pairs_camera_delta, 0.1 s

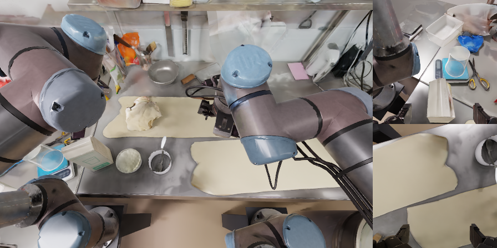R 114 -13 571, 5 26 96, -96 -26 12, 87. L -347 7 515, -50 60 63, -44 -80 42, 87. Camera 781, -1 -46 -89

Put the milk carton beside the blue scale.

done
